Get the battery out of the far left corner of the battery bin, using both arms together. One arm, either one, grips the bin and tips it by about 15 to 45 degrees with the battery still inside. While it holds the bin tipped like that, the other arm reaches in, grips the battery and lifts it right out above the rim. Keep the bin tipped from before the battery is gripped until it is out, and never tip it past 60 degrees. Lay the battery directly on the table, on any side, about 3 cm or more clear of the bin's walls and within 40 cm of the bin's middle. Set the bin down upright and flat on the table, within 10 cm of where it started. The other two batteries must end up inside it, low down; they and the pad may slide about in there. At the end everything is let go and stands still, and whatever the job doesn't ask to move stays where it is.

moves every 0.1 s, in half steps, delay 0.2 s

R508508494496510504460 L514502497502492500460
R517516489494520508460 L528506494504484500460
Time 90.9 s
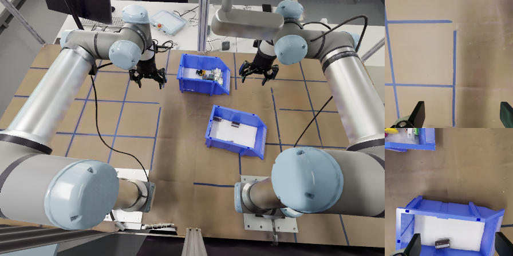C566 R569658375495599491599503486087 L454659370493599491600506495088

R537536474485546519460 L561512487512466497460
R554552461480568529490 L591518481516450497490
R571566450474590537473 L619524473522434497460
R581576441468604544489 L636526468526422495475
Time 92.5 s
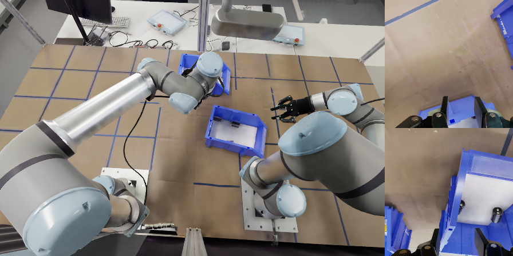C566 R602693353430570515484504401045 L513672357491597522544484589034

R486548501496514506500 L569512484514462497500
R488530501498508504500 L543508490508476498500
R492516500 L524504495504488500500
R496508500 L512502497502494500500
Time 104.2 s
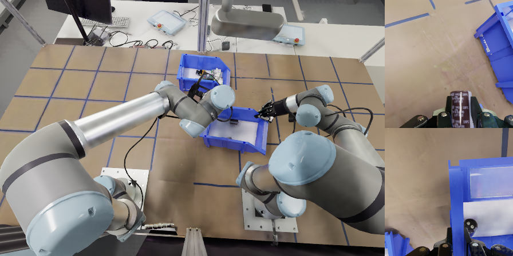C566 R586703357441579516471497404014 L507683362482586548556469577025

R518544493511498521490 L443688519509518512490
R512532495509500516490 L457696512504510506490
R508522496505500512490 L468684508502504504490
R504516498502500508490 L476668503
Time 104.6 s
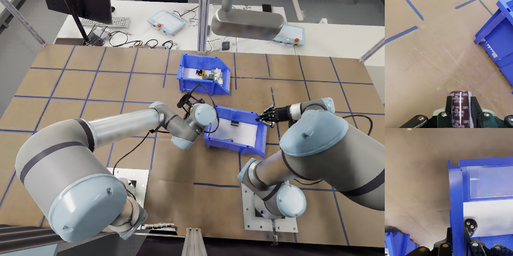C566 R589710356432571519472499404014 L497706366482581556568469567025

R502512498502500506490 L484636501
R502510498 L488606499
R500508498 L492576498
R500506498502500504490 L494554498
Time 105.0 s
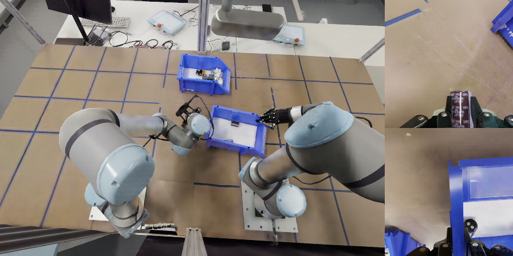C566 R590711356430569520472500404014 L495723367482580557568469566025

R500504498 L496534498
L498522496
L498514496
L498508496
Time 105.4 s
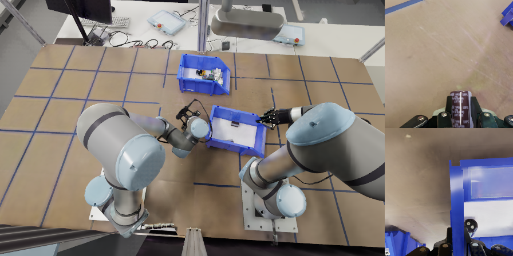C566 R590712356430568521472500404014 L495727367482580557568469566025

L498506498
L498506498
L498504498
L498504498
